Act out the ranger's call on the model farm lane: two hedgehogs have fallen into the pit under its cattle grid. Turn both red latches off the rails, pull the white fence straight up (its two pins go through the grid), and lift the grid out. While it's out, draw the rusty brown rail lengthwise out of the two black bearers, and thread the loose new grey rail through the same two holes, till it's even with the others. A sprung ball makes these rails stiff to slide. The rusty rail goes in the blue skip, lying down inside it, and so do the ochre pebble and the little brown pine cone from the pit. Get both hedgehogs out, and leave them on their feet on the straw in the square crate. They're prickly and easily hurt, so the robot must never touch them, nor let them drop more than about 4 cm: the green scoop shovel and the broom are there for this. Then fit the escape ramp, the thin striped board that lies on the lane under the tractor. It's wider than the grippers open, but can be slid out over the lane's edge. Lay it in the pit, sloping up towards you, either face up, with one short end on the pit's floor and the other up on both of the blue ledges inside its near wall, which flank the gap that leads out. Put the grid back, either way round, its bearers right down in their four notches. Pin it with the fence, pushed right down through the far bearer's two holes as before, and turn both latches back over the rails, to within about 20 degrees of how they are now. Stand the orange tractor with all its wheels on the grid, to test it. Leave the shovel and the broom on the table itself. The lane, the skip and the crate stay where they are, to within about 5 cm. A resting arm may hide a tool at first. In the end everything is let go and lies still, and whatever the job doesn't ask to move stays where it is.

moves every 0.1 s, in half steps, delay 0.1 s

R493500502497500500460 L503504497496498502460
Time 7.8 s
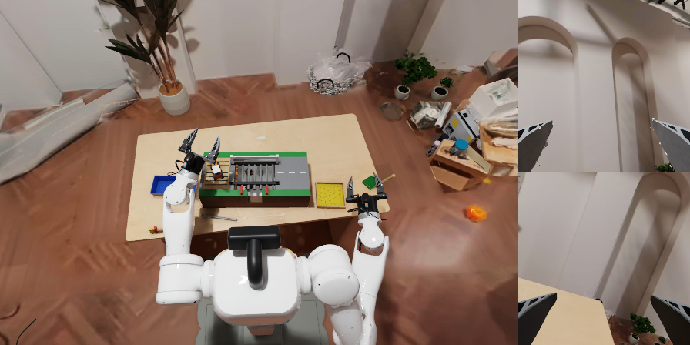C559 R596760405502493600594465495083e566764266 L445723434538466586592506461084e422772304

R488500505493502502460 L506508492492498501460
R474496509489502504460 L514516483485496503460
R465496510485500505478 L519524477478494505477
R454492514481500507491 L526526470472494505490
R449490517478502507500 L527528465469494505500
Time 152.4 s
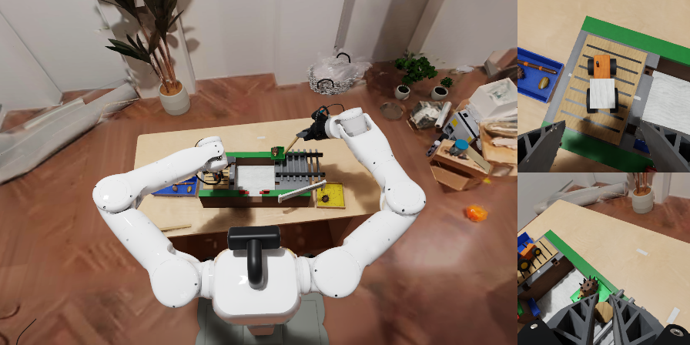C559 R532744442433566535565529570012e596697344 L450761414488593535595500532062e395685345

R581496498501506498490
R548496499
R546498495
R560500488
R579500491
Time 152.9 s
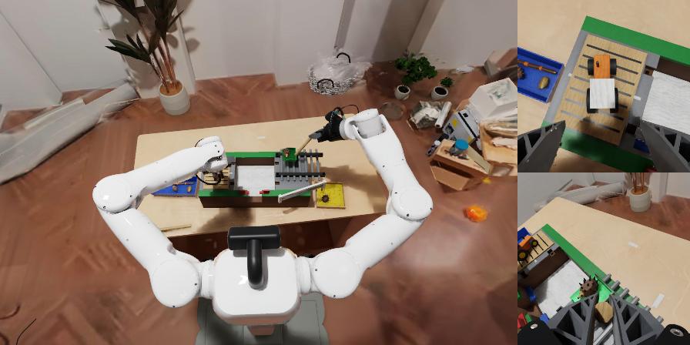C559 R546744440434566536566528570012e600697340 L450761414488593535595500532062e395685345

R549498495
R549498495
R562500489
R580500489500504497490
R549500495
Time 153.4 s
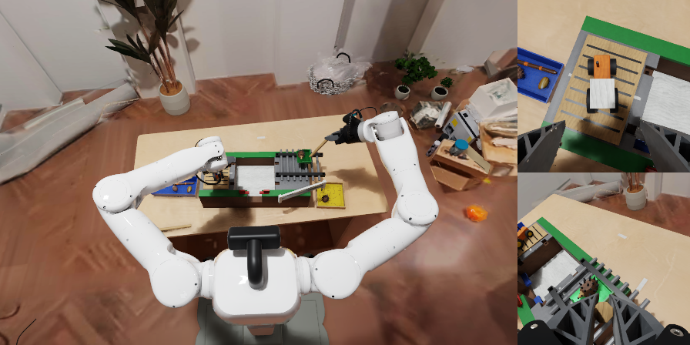C559 R562744437434566536566528569012e602697336 L450761414488593535595500532062e395685345

R546498495
R562500489
R580500489
R551500493e504510495
R547504491e505512494
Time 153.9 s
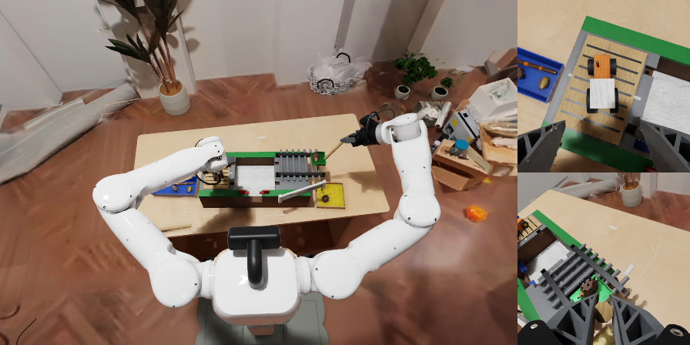C559 R577744435435567537567527569012e603697335 L450761414488593535595500532062e395685345

R557506486
R573510486501506498490
R562526479
R555540473
R549542473
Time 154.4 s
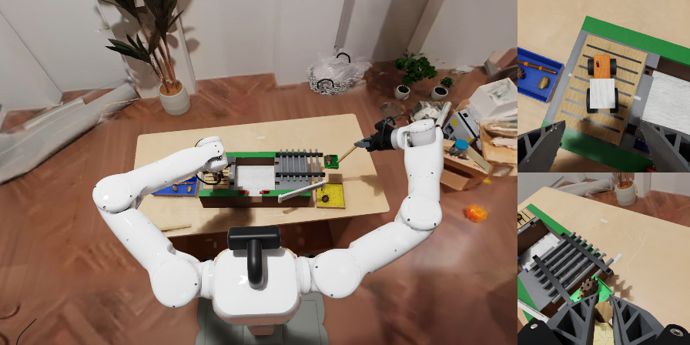C559 R590747431436566538568526569012e604699333 L450761414488593535595500532062e395685345

R540546471
R533554468
R531556466
R519538477498502499490
R516530482
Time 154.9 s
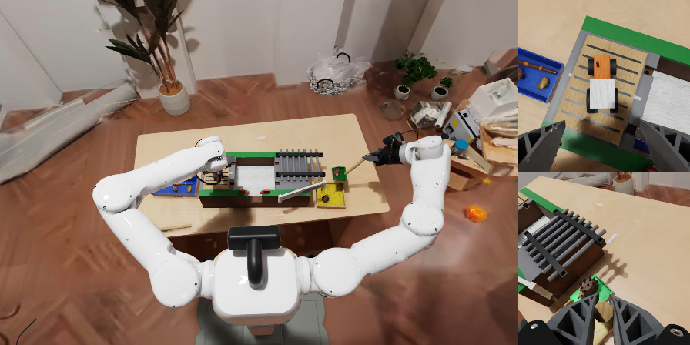C559 R599759423436567538569526568012e606703329 L450761414488593535595500532062e395685345

R514530483
R514530483
R515524486
R512520489
R509516492
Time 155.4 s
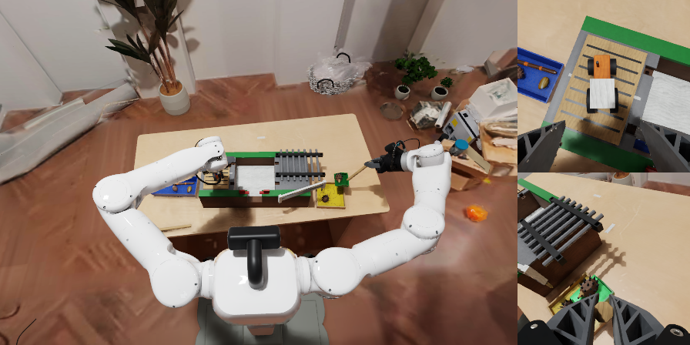C559 R602765420436567538569526568012e607705327 L450761414488593535595500532062e395685345

R509512492
R509512492
R509514492
R509514492
R508510494
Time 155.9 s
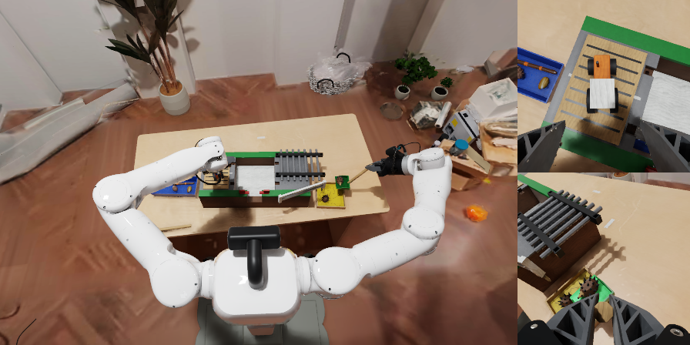C559 R604769418436567538569526568012e608706327 L450761414488593535595500532062e395685345

R505504497
hold
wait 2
R496506499498502496490
R490512499498502490490
R476518500499498483490
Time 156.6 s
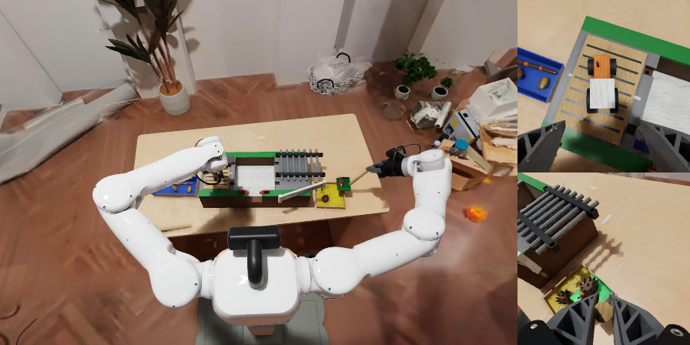C559 R604770417439569539570525566012e608706325 L450761414488593535595500532062e395685345

R467524501500498479490
R457524501500498476490
R456524499499498473490
R456514502500496476490
R460508500498498477490
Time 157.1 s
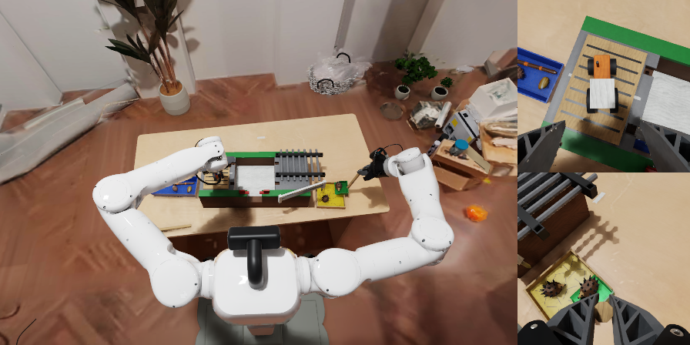C559 R597777418456581538574510566012e610704319 L450761414488593535595500532062e395685345

R467502501498498480490
R469500502499498483490
R475498505500498484490
R476498503502498486490
R479498500500498487490
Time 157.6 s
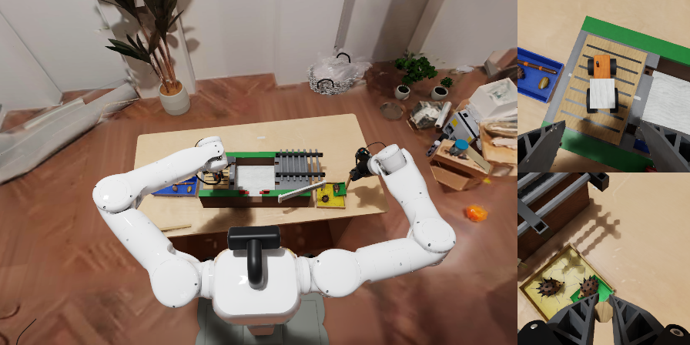C559 R590778418470588536575498566012e611703319 L450761414488593535595500532062e395685345

R479498500500498487490
R482496503500500487490
R482496503500498487490
R482498503499498489490
R482498503499500489490
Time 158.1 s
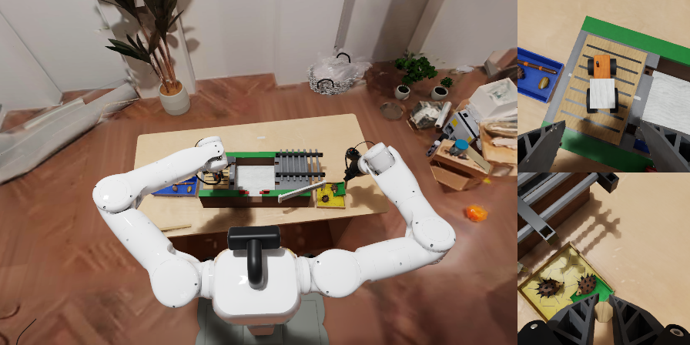C559 R585778418480591536574490567012e610703320 L450761414488593535595500532062e395685345

R483498501499500489490
R486498501501498490490
R494498500499498492490
R500498500501498493490
R508496499501500493490
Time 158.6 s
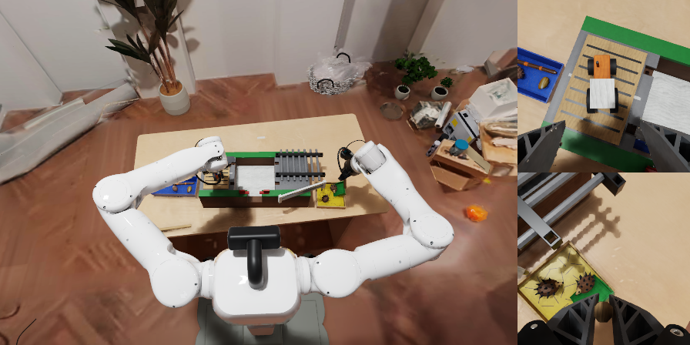C559 R583777419487593535573484567012e610702321 L450761414488593535595500532062e395685345

R517494499500500494490
R527490499500500500490
R537486500502500507490
R548478499503502518490
R557474498501502527490
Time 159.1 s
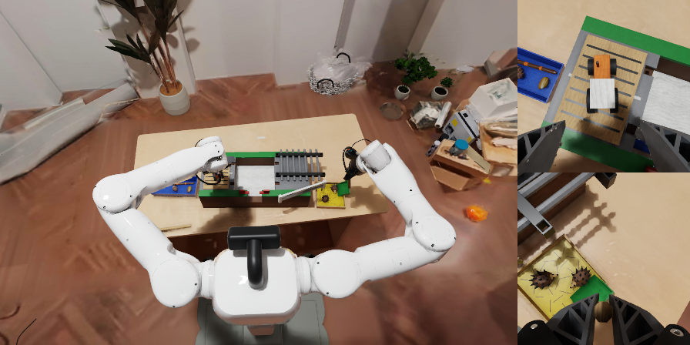C559 R588775418485592535572486568012e610702320 L450761414488593535595500532062e395685345

R560474501502504528490
R552478500502504525490
R541482498502502523490
R526490501501502511490
R520494501501502508490
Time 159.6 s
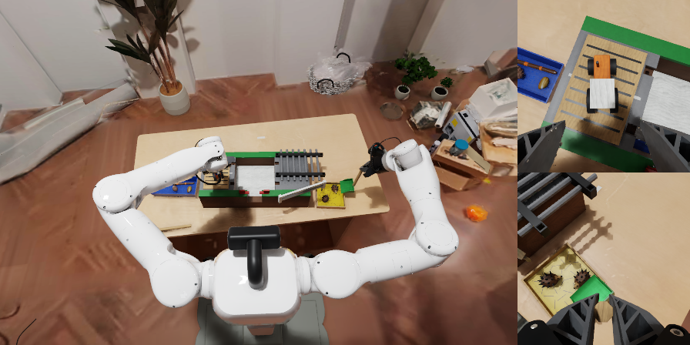C559 R599769417464586537574502567012e611702317 L450761414488593535595500532062e395685345

R516492500501500511490
R521494500499502510490
R516494500501500508490
R516494500501500508490
R511498499
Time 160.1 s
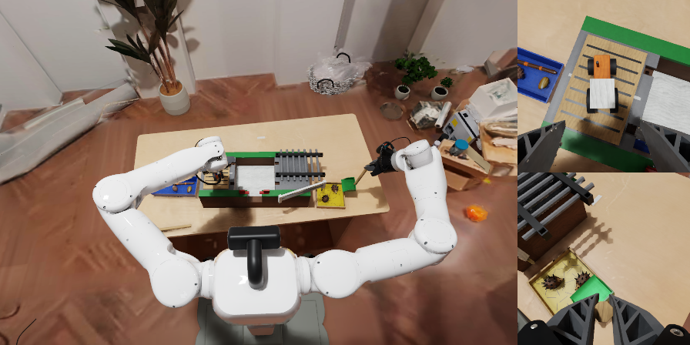C559 R603767417456582537574509567012e611702319 L450761414488593535595500532062e395685345

R510498501499502504490
R510496501499500507490
R513496500
R507500501
hold
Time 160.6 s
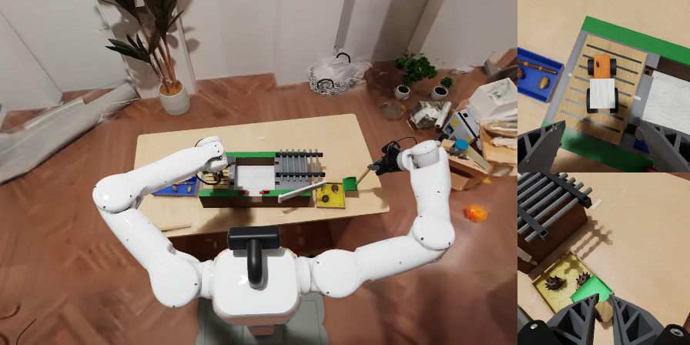C559 R606766417453580537573512567012e610702320 L450761414488593535595500532062e395685345

hold
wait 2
R499502502502504501490
R497502503502508501490
R492506506500516503490
R487504515502524501490
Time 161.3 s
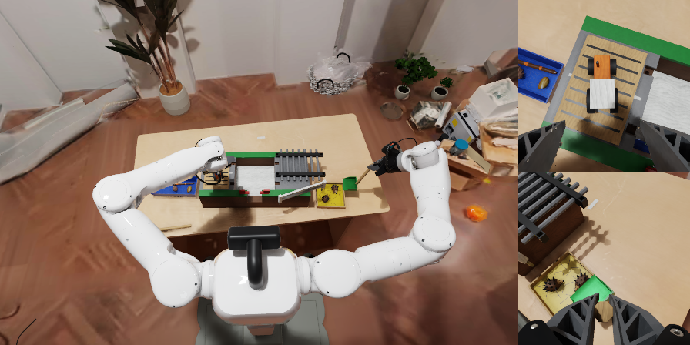C559 R606767418454580540577512563012e611703319 L450761414488593535595500532062e395685345

R483508517502530501490
R479508519503532503490
R479510516502534504490
R479508516502534504490
R479508516502534501490
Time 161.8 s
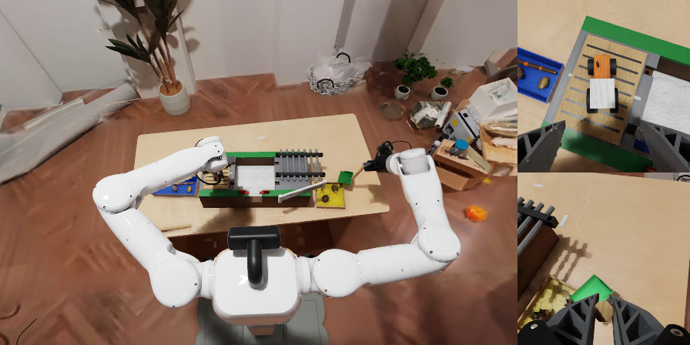C559 R602769423467578553592513537012e612704313 L450761414488593535595500532062e395685345

R479510519502534501490
R477510517500532503490
R479510516500532503490
R477508517502534501490
R477510517502534501490
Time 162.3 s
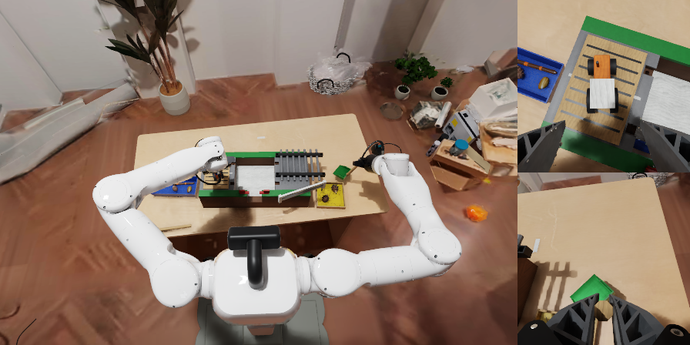C559 R599772428485577562599515505012e612705312 L450761414488593535595500532062e395685345

R477510517503532503490
R479512516500532503490
R480522512499526502490
R480528512502522501490
R489534504499514502490
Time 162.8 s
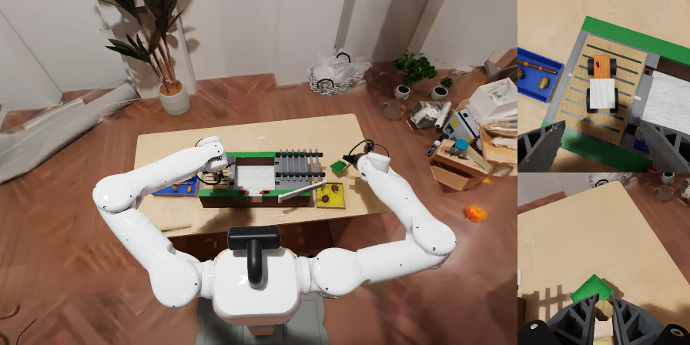C559 R595775433503575566596517476012e611705317 L450761414488593535595500532062e395685345

R491532498
R501526498498504499490e498516506
R501520498e497514503
R499514502
R502510501
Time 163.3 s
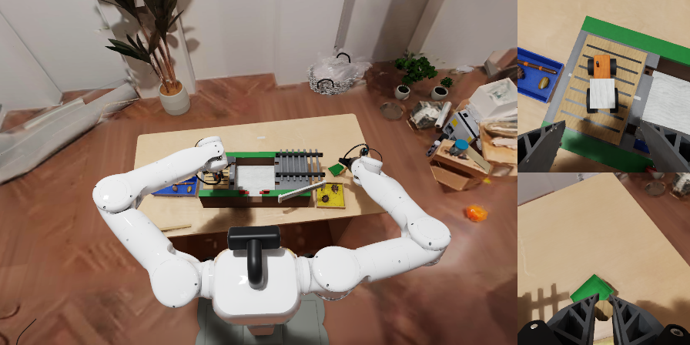C559 R593782434506576565594517472012e610707320 L450761414488593535595500532062e395685345

R501514498
R500514497
R500512497
R503510497
R503506497
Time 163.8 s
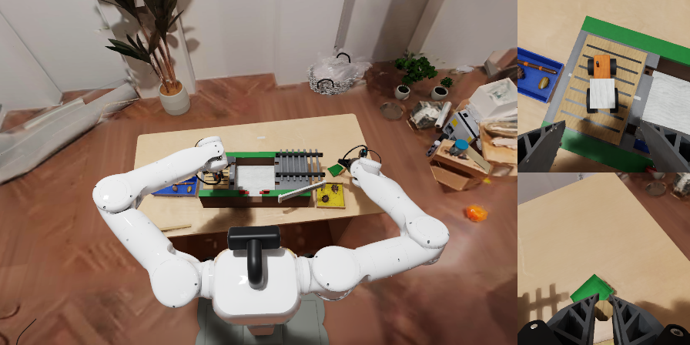C559 R593785434506576565594517472012e610708321 L450761414488593535595500532062e395685345

R501504496
R501504496
R501504496
R501504496
R501504496
R501504496
R500504497
R501504498500502500529 L499508504
R501504498500502500529 L498516509
R498500499500500500521 L495532512500498500500
R497494503 L493542515
